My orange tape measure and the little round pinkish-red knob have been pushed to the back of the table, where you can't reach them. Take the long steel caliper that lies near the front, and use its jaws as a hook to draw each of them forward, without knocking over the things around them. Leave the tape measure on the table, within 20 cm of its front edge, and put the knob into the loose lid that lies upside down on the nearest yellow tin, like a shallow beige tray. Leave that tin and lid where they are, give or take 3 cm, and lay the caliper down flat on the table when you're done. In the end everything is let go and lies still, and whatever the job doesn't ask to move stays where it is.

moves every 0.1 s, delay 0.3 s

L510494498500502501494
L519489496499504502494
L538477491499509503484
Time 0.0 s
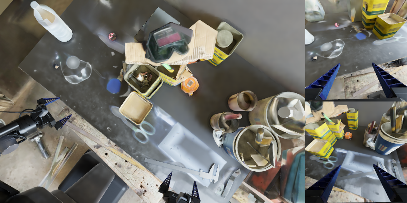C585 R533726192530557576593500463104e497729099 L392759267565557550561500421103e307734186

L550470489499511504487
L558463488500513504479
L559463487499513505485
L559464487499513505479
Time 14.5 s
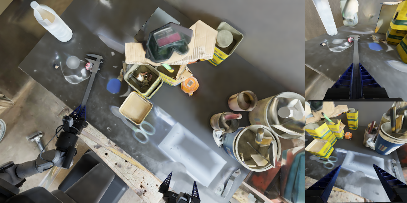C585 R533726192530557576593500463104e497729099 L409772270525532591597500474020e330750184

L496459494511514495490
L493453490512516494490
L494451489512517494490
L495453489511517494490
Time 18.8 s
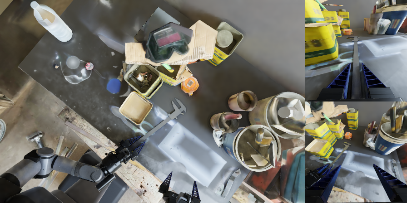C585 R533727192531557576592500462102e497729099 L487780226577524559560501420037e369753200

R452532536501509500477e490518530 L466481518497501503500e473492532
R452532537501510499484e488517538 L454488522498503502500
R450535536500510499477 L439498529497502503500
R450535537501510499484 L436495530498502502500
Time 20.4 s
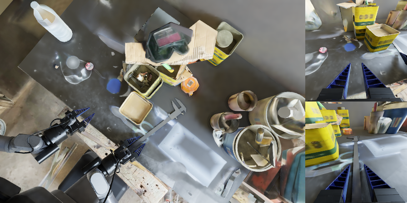C585 R486779225576530558560501420044e461753126 L423762263568544559565501424037e311718223

L497504500
L497503500
L498504500
L498503501
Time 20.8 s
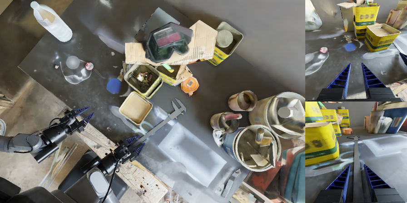C585 R486779225576529558560500420044e462752128 L423762263568544559565501424037e311718223

L497504501
L497504501
L497504501
L497504501
L497504501
L497504501
L497504501
L498503501
L499502501
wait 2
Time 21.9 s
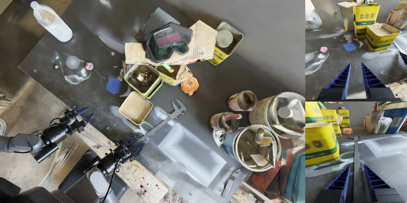C585 R486779225576529558560500420044e462752128 L423762263568544559565501424037e311718222

hold
R501502500
R502504501
R503504501
R502503501e510496504
R501504500e512496505
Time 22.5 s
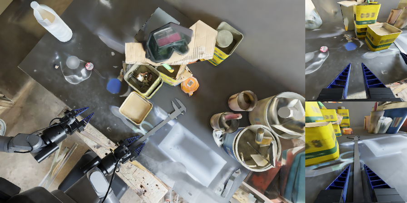C585 R487779225576529558560500420044e462752128 L422763263567545559566501424037e311719222

R500504501
R500505500
R500506499
R500500500
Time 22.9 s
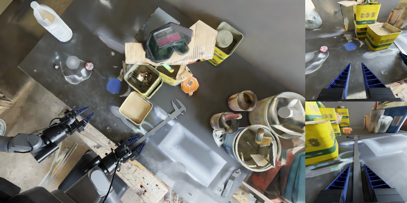C585 R487781226576529557560500420044e464751130 L422763263567545559566501425037e311719222

R500500500500500500500
hold
hold
R499501500500500500460
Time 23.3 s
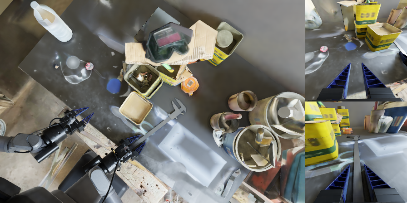C585 R487781226577529558560500420044e465751130 L422763263567545559566501424037e311719222

R499501500500500500460
R499501500500500500469
R499501500500500500481
R499501500500500500481
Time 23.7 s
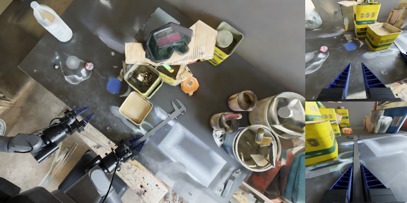C585 R488781226577528557560500420025e465751130 L422763263567545559566501424037e311719222

R500501500500500500481
R500501499
R500501499
hold
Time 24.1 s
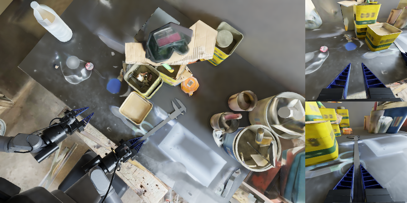C585 R488781226577528557560500420020e465751130 L422763263567545559566501424037e311719222

hold
R502492500502499499490
R505483500503499497490
R510470503505499493490
R513462505507498491490
R524466510505495494490
R533473514503492496490
R545478517502490498490e546478489
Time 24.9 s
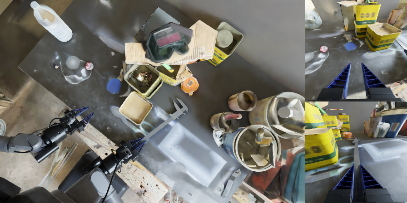C585 R490774226578521559561500421020e468750129 L422763263567545559566501424037e311719222

R550483520500488500490e548473488
R554483521500488500490
R553482521500489500490
R554484520500489500490
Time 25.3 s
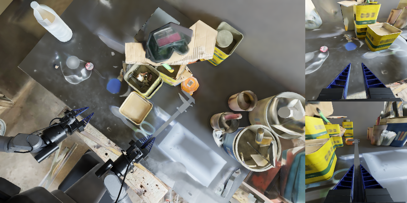C585 R504768231570519569571500429020e482744125 L422763263567545559566501424037e311719222

R555483521500488500490
R555483520500489500490
R556483520500489499490
R551485519499490499490
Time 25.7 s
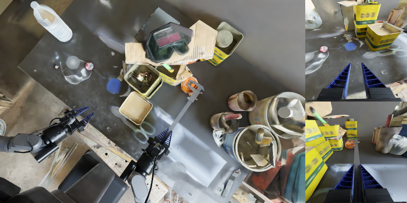C585 R525764240555522581582501443020e498731121 L422763263567545559566501424037e311719222

R548486516499491500490
R533489512500493500490
R524491508500496499490
R511494505
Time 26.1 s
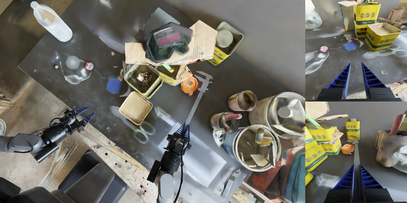C585 R545761247541524588591501458020e506719123 L422763263567545559566501424037e311719222

R503494504
R499495503
R499495503
R499495503
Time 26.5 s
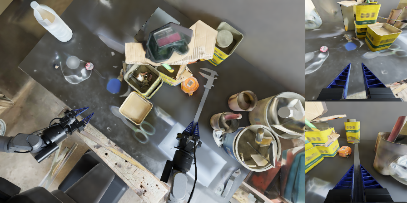C585 R553759250536525590593501462020e508715127 L422763263567545559566501424037e311719222

R499495503
R499495503
R499495503
R500495502
R500496501
R500498501
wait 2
